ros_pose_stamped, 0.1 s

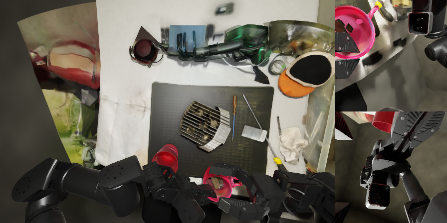R 264 -9 299, -1 100 8, -26 -8 96, 108. L 158 -55 165, -29 -73 -62, -92 40 -4, 11. Camera 453 75 713, -5 11 -99, 15 -98 -12
right_pose: {position: {x: 0.2643, y: -0.0090, z: 0.2995}, orientation: {x: -0.093, y: 0.672, z: 0.729, w: 0.094}}
right_gripper: {position: 0.1078}
left_pose: {position: {x: 0.1585, y: -0.0549, z: 0.1654}, orientation: {x: 0.485, y: -0.757, z: 0.254, w: 0.357}}
left_gripper: {position: 0.0106}

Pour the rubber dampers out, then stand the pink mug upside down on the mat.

right_pose: {position: {x: 0.2424, y: 0.0000, z: 0.3056}, orientation: {x: -0.101, y: 0.648, z: 0.751, w: 0.072}}
right_gripper: {position: 0.1076}
left_pose: {position: {x: 0.1412, y: 0.0004, z: 0.1899}, orientation: {x: 0.458, y: -0.735, z: 0.290, w: 0.406}}
left_gripper: {position: 0.0000}
